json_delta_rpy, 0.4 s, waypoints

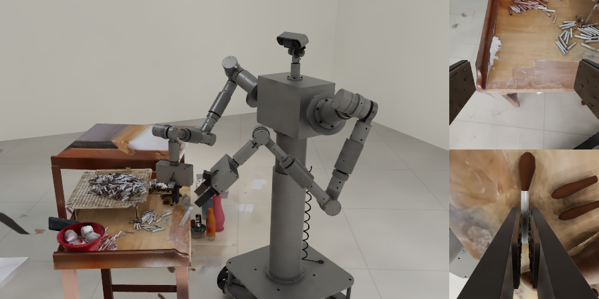R 544 -110 17, 0 -1 -100, 66 -75 0, 4. L 607 228 187, 63 -32 -71, -45 -89 -1, 78. Base. Camera 1255 1476 872, -48 -81 -34, -86 51 0

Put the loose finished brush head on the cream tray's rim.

{"right": {"position": {"x": 16.2, "y": -47.6, "z": 102.7}, "rotation": {"roll": 0.6, "pitch": 0.1, "yaw": -26.2}, "grip": 0.00}, "left": {"position": {"x": 0.1, "y": 0.2, "z": -0.2}}}
